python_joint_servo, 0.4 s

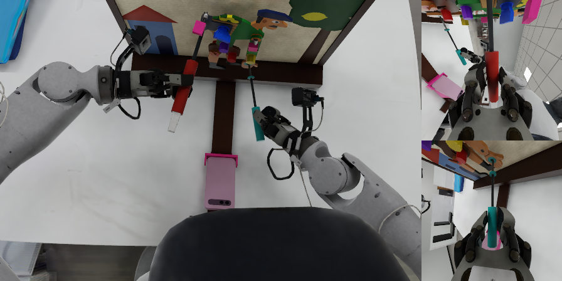R joints -73 -42 43 -106 1 14 7, 420 -87 142, 66 59 -47, 12 -69 -71, 20. L joints 24 -41 -7 -77 -68 -24 -54, 445 82 309, 8 -99 -8, -3 -8 100, 26. Camera 193 31 1072, 17 0 -99, 1 -100 0
right.servo_j([-1.268, -0.736, 0.746, -1.855, 0.025, 0.242, 0.123])
right.gripper.move(0.020)
left.servo_j([0.427, -0.721, -0.117, -1.336, -1.186, -0.422, -0.935])
left.gripper.move(0.026)

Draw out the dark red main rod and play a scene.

right.servo_j([-1.236, -0.762, 0.744, -1.820, 0.026, 0.240, 0.147])
right.gripper.move(0.000)
left.gripper.move(0.000)
